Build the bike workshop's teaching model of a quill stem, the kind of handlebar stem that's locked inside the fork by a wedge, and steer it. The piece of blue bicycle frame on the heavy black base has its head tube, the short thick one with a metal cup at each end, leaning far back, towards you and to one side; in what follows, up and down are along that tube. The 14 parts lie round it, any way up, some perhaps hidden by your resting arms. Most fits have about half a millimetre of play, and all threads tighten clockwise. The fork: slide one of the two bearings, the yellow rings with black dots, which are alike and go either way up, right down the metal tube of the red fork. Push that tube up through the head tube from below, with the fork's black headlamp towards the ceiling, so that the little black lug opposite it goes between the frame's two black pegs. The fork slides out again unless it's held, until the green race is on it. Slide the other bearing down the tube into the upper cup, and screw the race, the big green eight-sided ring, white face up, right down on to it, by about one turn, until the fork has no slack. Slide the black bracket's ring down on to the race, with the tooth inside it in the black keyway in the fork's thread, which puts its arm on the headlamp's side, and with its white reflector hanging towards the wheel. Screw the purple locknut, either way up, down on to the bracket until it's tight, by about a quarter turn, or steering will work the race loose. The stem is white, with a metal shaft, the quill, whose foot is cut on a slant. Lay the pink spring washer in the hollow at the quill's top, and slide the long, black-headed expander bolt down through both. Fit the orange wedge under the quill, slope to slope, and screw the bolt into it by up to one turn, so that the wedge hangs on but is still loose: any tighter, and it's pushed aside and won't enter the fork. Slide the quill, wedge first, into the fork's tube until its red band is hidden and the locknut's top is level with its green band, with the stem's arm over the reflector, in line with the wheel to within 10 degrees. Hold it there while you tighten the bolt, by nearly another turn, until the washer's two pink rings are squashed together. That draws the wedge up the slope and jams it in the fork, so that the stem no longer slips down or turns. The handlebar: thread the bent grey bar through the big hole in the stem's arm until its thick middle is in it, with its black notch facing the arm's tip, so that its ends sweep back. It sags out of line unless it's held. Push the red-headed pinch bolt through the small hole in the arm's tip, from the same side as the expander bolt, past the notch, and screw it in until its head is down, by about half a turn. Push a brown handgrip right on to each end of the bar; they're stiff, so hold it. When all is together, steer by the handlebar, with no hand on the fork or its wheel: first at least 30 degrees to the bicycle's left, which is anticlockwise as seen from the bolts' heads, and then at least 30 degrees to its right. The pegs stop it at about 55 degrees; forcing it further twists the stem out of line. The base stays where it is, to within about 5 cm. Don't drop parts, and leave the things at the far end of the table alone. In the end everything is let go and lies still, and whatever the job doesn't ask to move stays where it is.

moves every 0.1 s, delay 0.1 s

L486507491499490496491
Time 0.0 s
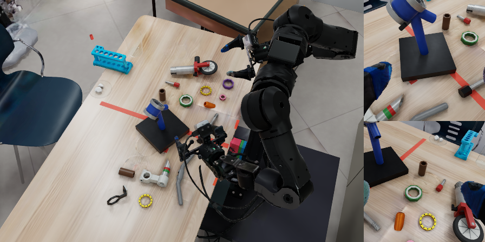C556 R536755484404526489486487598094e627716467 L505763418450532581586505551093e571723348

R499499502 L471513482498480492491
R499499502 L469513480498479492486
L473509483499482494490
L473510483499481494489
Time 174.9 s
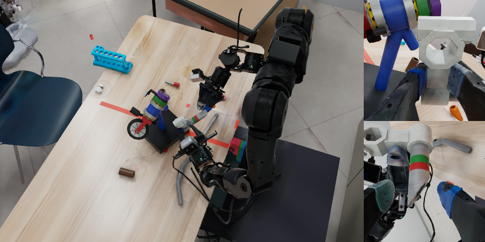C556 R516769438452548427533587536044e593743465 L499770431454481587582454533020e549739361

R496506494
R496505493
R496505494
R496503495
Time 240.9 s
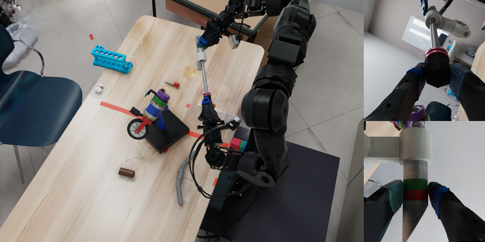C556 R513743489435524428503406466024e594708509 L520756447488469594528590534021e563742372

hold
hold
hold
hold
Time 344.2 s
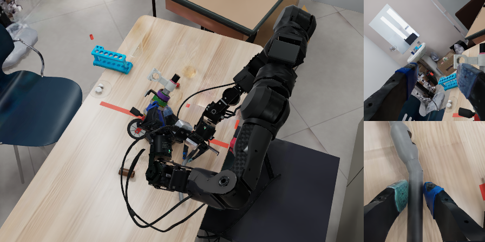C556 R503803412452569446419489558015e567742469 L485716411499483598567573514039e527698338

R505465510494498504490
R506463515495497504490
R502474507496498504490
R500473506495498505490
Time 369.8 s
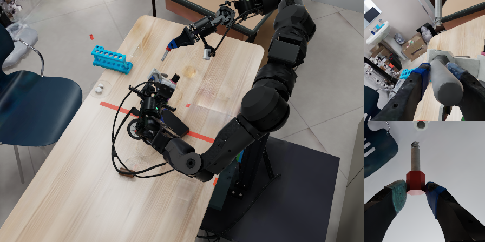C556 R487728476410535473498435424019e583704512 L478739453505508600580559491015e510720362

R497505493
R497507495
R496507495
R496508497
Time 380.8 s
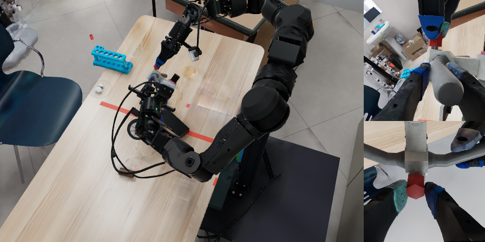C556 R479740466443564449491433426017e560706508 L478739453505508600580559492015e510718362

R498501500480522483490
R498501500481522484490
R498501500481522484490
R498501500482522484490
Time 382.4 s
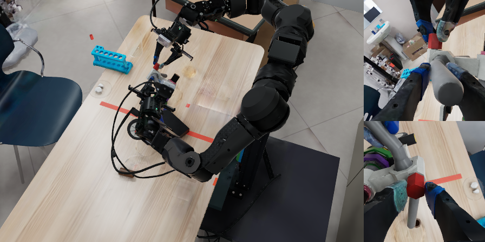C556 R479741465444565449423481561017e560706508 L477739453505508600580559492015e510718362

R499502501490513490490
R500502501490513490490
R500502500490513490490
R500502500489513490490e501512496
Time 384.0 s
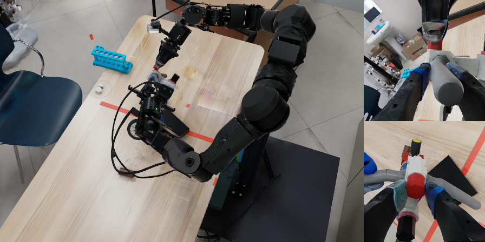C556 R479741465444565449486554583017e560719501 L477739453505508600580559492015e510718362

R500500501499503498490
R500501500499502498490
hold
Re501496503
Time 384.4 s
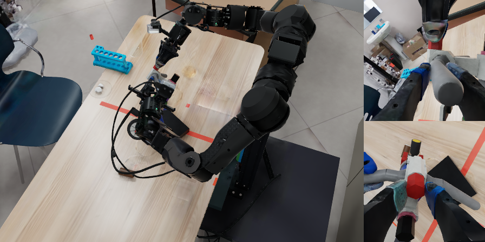C556 R479741465444566449488554583017e560720501 L477739453505508600580559492015e510718362

R500501500499501499516
R500501501499501499516e500503498
R500501501500500500512e500504497
hold
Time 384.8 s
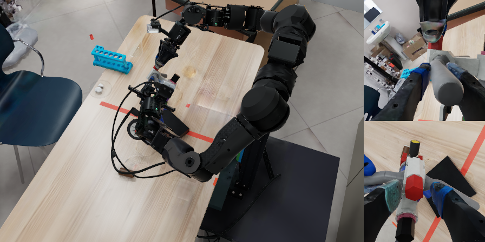C556 R478741465444566450489554583030e559720501 L478739453505508600580559492015e510718362

hold
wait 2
R508491507
R515482513
R520492528503504508500
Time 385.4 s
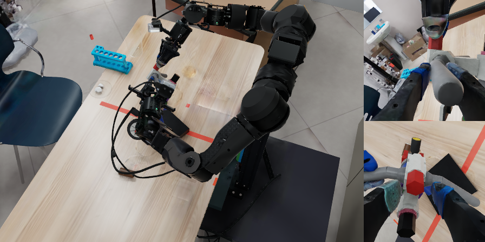C556 R481738467444566449489555583031e564721502 L478739453505508600580559492015e510718362

R523507536505507514500e548515502
R526530532509511514506e556522492
R522539522511514516506
R520547510513516514506
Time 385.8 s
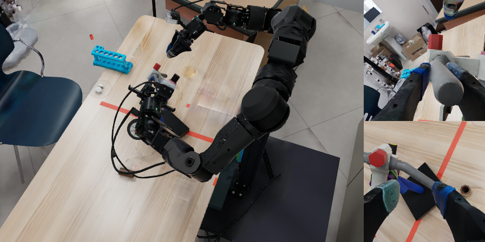C556 R489747481423555467491541591036e580725501 L478739453505508600580559492015e510718362

R517551504514517512500
R509554496514516509500
R504559492513516506500
R496560494512516504500e491531458
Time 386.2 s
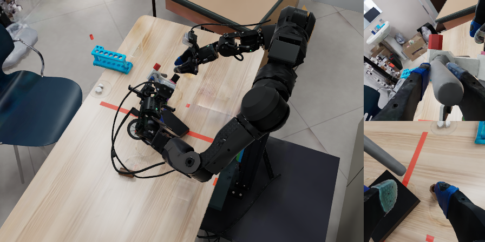C556 R491766482410544500510519598039e589733491 L478739453505508600580559492015e510718362

R492562496512515502500e481529456
R487560497511513500500
R484559498511512499500
R488533500507507500500
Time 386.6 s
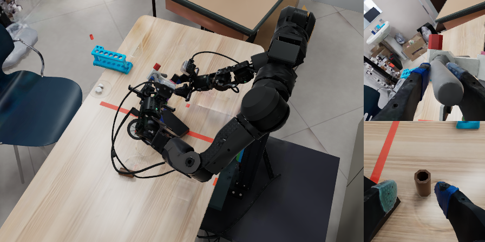C556 R487790482412539525529504596039e582742477 L478739453505508600580559492015e510718362

R497514499502502498500
R500500503
R499498502
hold
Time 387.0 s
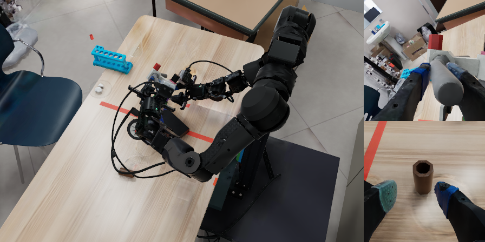C556 R486794481413541527531502595039e576743472 L478739453505508600580559492015e510718362

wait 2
R494505506501498500505
R489509509501496500505
R488510510501497500500
R492506504
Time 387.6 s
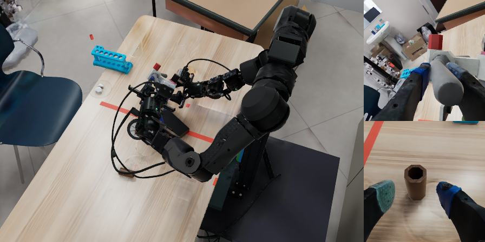C556 R483796485412540525527500596043e572743473 L478739453505508600580559492015e510718362

R494507501
R494507499
R494507499
R495506499
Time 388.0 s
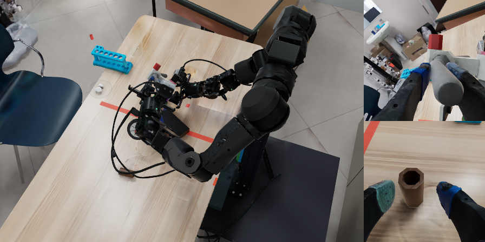C556 R480799485412540525527500596043e567742472 L478739453505508600580559492015e510718362

R496505499
R496505499
R495505500
R497504499
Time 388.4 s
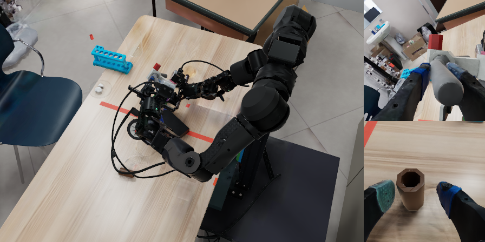C556 R479800486412540524526500596043e564741471 L478739453505508600580559492015e510718362

R498502499
R499501498499499500460
R499500498499499500460
R500499498500500500472
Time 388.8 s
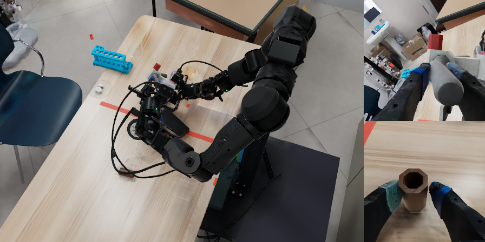C556 R478801486412540524526500597027e561741470 L478739453505508600580559492015e510718362

R500500498500500500476
R499500498500500500476
R500501499500500500476
hold
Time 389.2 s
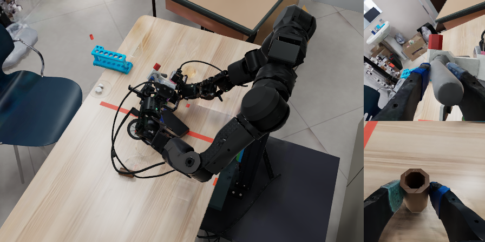C556 R478801486412540524526500597025e561741470 L478739453505508600580559492015e510718362

hold
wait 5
R500500500500500500514
R500500500500500500510
R500500500500500500507
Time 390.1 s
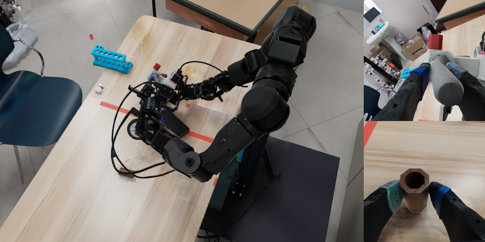C556 R478801485411540524526500597034e561741470 L478739453505508600580559492015e510718362

hold
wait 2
R502499500500500502500
R504498499501500505500
R505500499501500504500
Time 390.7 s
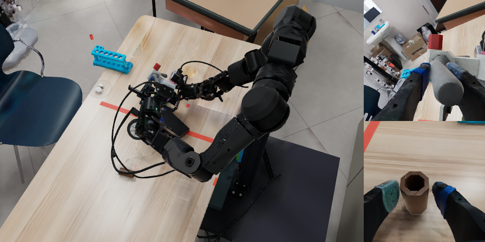C556 R478800486410535524526500597034e561741470 L478739453505508600580559492015e510718362

R505502499501500502500
R503502500500500501466
R502502500500500499466
R502502500500500499476
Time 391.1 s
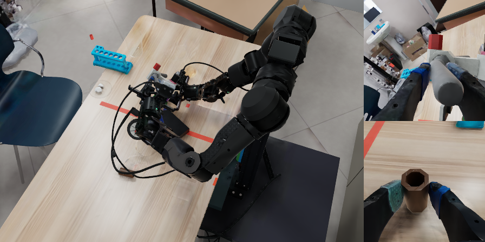C556 R479800485409533524526500597025e561741469 L478739453505508600580559492015e510718362

R501502500499500499476
R502502500500500499476
hold
R502502500
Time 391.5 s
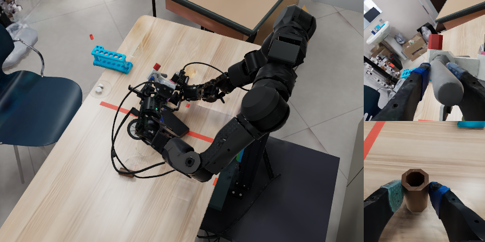C556 R479800485409533524526501597025e561741469 L478739453505508600580559492015e510718362

R501502500
R501502501
R501500500
R510490498501498499490
R519480496501497497490
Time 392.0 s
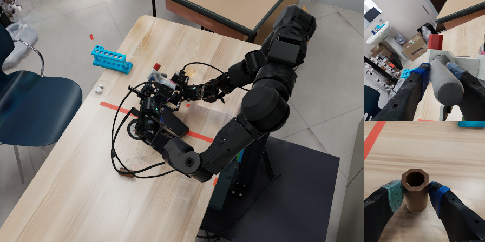C556 R481800485410536524525500597025e565741472 L478739453505508600580559492015e510718362

R514474496505488494490
R501472494508479491490
R496470498510476489490
R497472499510476487490
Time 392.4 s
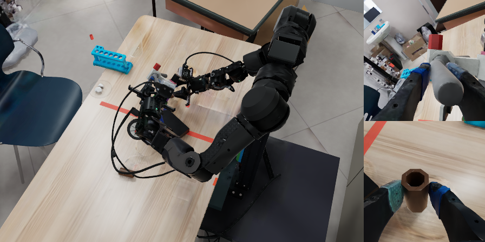C556 R487793484414551507501488599025e577739484 L478739453505508600580559492015e510718362

R496471499511475488490
R497471500511475488490
R498472500511476487490
R497472501510476487490
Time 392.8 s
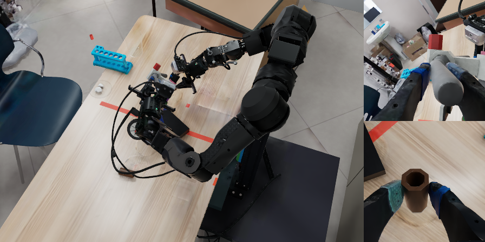C556 R488786485427567490467478592025e576731495 L478739453505508600580559492015e510718362

R497472500510476487490
R497472501510477487490
R492473494506485494490
R487473489502494500490
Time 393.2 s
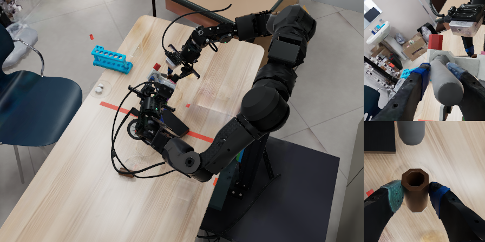C556 R489777485448583480436477573025e569725501 L478739453505508600580559492015e510718362

R492484488
R495492491
R497496498
R497497498
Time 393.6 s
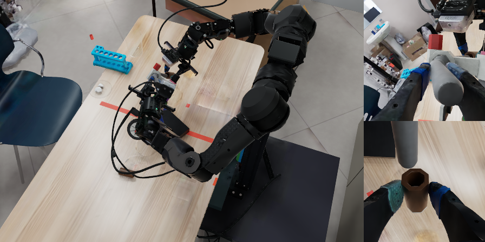C556 R487772483449584479433477571025e567723501 L478739453505508600580559492015e510718362

R497496498
R497496497
R498497498
R498498498
R499499498
hold
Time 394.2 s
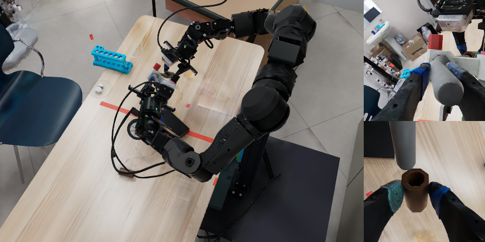C556 R487772483449583479433476571025e567723501 L478739453505508600580559492015e510718362

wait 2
R501499496499501500490
R501499494498501500490
R502499494498501500490
R501499496
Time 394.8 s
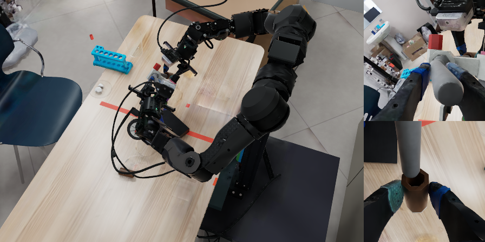C556 R486771480448582477433478571025e566723501 L478739453505508600580559492015e510718362

R500497497e498494504
R498496499e497492505
R499497501
R499498503
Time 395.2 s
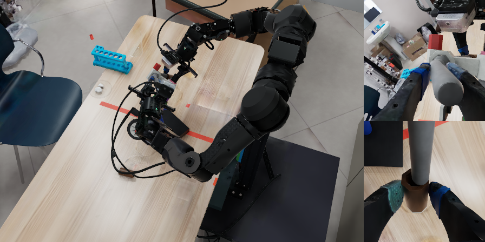C556 R486770478448582476433479571025e566722502 L478739453505508600580559492015e510718362

R500500502
R500499503
R500499503
R500500503
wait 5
R500499501499501499490
hold
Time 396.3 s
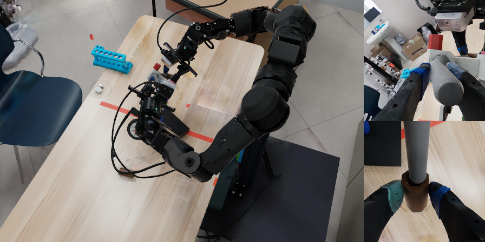C556 R486770479448582476434479572025e566722502 L478739453505508600580559492015e510718362

R499499502
hold
R500499501
R499498500
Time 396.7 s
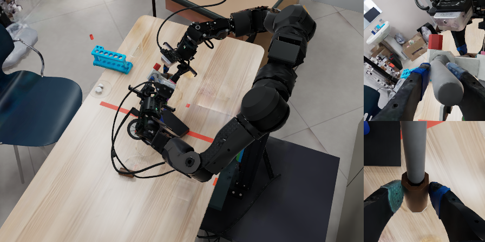C556 R486770479448582477434479572025e566721502 L478739453505508600580559492015e510718362

R499497499e497493504
R499497498e497493504
R499497499
R498496496
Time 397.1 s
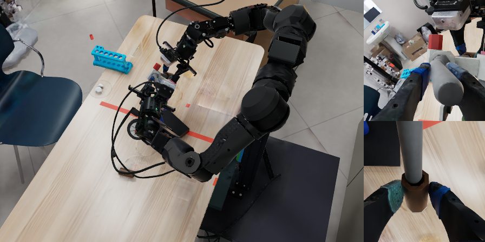C556 R486769479449583477434480572025e565720503 L478739453505508600580559492015e510718362

R497495495
R497493495
R496492494
R495490492
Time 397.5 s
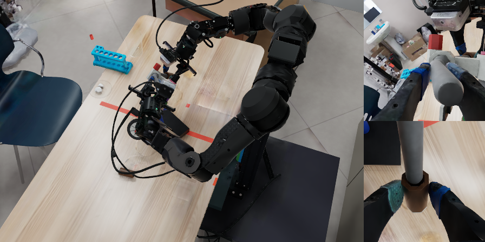C556 R486769479450584478434480573025e565720503 L478738453505507600580559492015e510718362

R500500500500500500490
R500500500
hold
hold
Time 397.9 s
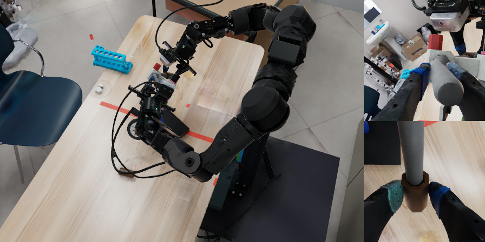C556 R486769479450584479434479572025e564720503 L478738453505507600580559492015e510718362

hold
R499500499
R498501498
R498500497
R498499497
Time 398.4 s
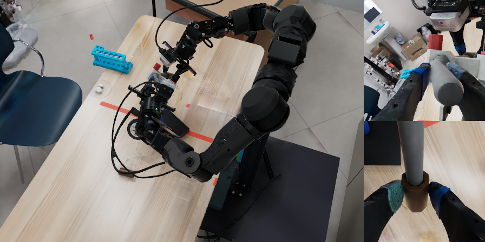C556 R486769479450584478434480573025e564720503 L478739453505508600580559492015e510718362

R498498496
R497496496
R497496496
R497495496
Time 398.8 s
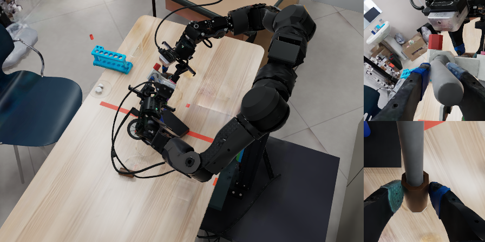C556 R485768478450584478434480573025e563719503 L478739453505508600580559492015e510718362

R497494495
R496493495
R497495496e495495501
R497495496e495495501
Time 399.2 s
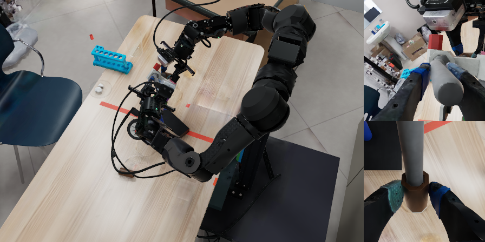C556 R484766476450584478434480573025e562719503 L478739453505508600580559492015e510718362

R497494495
R497494495
R497494495
R497495496
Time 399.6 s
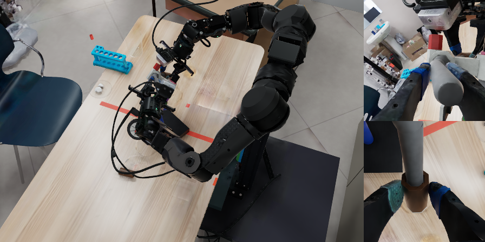C556 R484765476451584479435480573025e561718503 L478739453505508600580559492015e510718362

R497495496
R497496496
R497496497
R498496497
R498496497
R498496497
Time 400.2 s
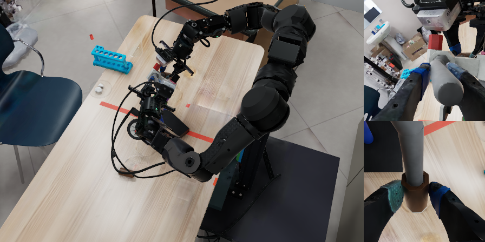C556 R483764475451584479434480573025e561718503 L478739453505508600580559492015e510718362

R499498498
hold
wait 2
R499498498 L500500501499501499490
R498496497 L499500502498502498490
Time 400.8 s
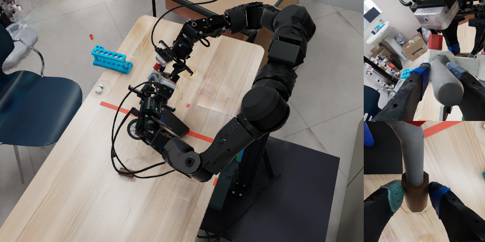C556 R483763475450584479434480573025e560718503 L478739453505508600580559491015e509718362

R497496497
R497495497 L500500502499502499490
R496493496 L500500503499502499490
R496494496 L500500503
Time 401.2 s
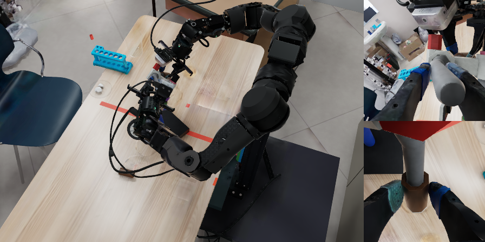C556 R483763474451585479434480573025e560718502 L477739453508509599581558489015e509718363

R496493496 L500500503499501499490
R495491494 L501500503
R495491494 L501500503
R494489493 L501500503
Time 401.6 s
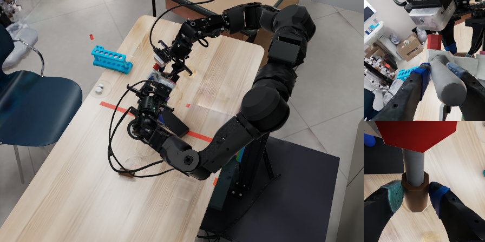C556 R483762474452586481435480573025e559718502 L477739453508510599581557488015e508718363

R493487491 L501500503
R491485490499499503490 L501500503
R493489492 L501500503
R492487490498499502490 L501500503
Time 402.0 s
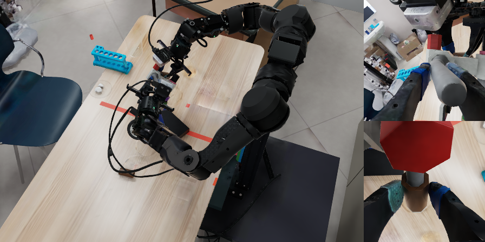C556 R482761473452586482435480573025e558717502 L477738453508510599581557488015e508718363

R492485489498498503490 L501500503e496496502
R492485489497498504490 L500500503e496496502
R491485489497498505490 L501501503
R491486490497497505490 L501500503
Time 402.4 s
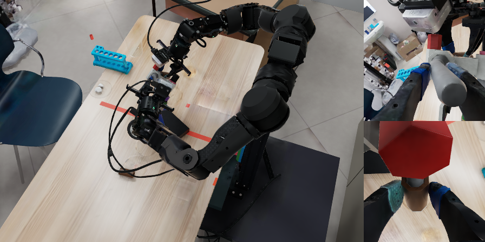C556 R482761473454587484435480574025e557717501 L477738453508509599582556488015e508717363

R491486489496497505490 L501500503
R491485490496498505490 L501500503
R491485490496498505490 L501500503
R492487490497498505490 L501501503
R500500500500500500490 L500500500500500500490
